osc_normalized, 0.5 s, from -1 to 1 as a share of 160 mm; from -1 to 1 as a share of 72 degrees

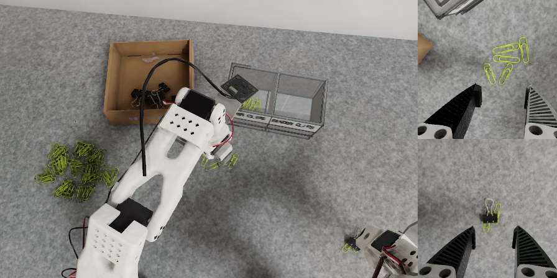R 115 -235 73, 19 -15 -97, -57 -82 2, 36. L 238 7 55, 0 -1 -100, -60 -80 1, 40. Camera 113 -19 497, 31 6 -95, 10 -99 -3

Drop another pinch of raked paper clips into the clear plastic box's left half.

[0.000, 0.000, 0.000, 0.000, 0.000, 0.000, 0.34, -0.021, 0.010, -0.138, 0.031, 0.080, -0.042, 0.28]
